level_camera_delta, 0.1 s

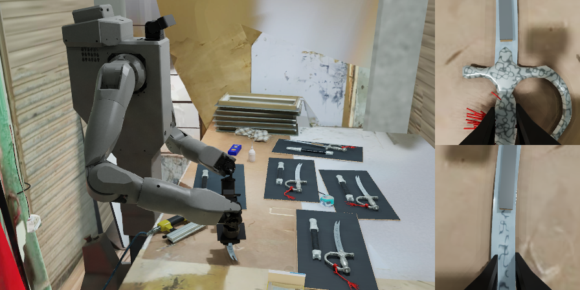R 47 894 1381, -2 86 51, 100 -1 7, 16. L 46 892 1577, 0 85 -52, -100 0 0, 20. Camera 914, 0 34 94, 100 0 0

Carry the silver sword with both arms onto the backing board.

R498500500500500501484 L500501500500500500480
